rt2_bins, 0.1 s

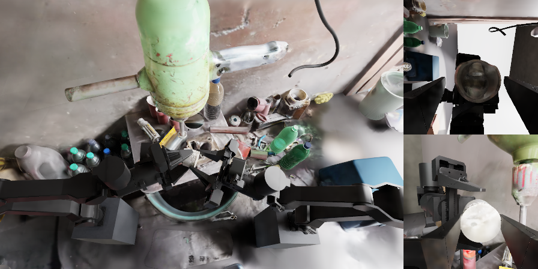R 100 5 297, 32 92 23, 94 -33 0, 43. L 105 28 296, 42 -91 -2, 1 -2 100, 76. Camera -126 1 835, 50 -1 -87, 2 -100 2

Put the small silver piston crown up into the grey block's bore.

0 128 128 128 128 128 128 255 127 132 128 128 128 128 29
